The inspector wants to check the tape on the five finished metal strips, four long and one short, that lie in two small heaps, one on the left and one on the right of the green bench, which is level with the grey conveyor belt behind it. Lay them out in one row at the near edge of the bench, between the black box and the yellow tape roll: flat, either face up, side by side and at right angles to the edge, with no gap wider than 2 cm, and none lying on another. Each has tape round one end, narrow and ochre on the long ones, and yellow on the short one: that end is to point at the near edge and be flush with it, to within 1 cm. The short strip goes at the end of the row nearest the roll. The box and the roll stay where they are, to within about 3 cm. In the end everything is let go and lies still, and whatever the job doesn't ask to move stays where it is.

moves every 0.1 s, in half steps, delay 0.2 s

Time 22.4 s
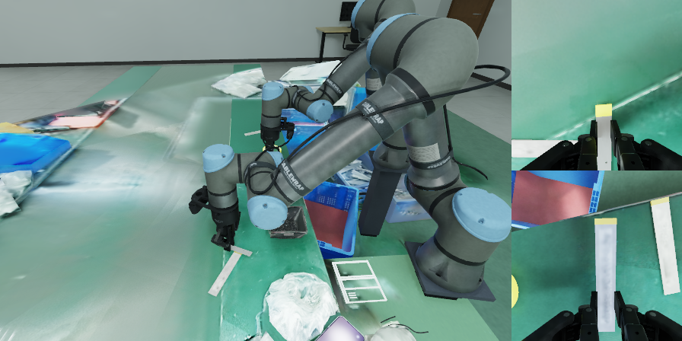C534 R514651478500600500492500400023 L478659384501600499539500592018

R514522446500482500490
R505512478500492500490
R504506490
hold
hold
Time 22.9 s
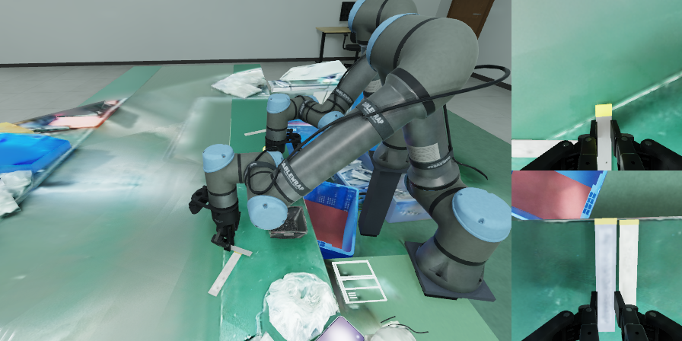C534 R517655466500600500505500400023 L478659384501600499539500592018

hold
R502508504
R502514506500502500490
R504520506
R502520506
R502516504
R500510504
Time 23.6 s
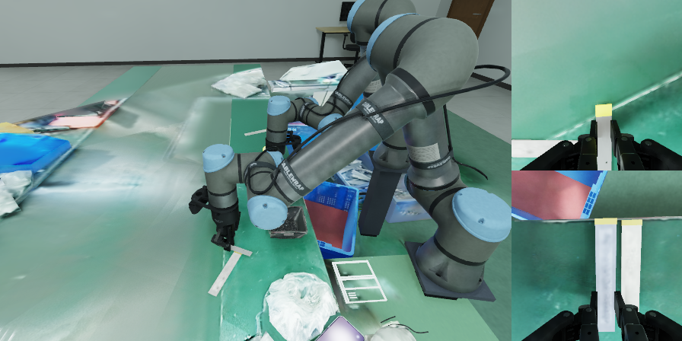C534 R517658467500600500505500400023 L478659384501600499539500592018

R500504502
hold
hold
hold
R500500502500500502514 L500488500
R500500500500500502511 L500474500
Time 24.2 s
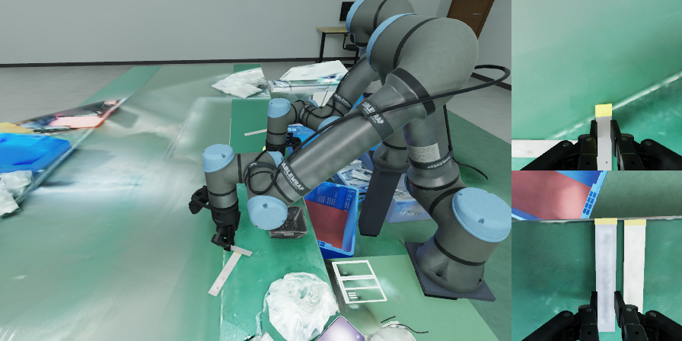C534 R517659467500600500505500400023 L478659384501600499539500592018

R500492500500500500511 L508450512500510500490
R500484498 L515434526500520500490
R496470514 L534424559500546500490
R493464530500498502500 L545424581500562500490
R486458566500494502500 L564440612500586500490
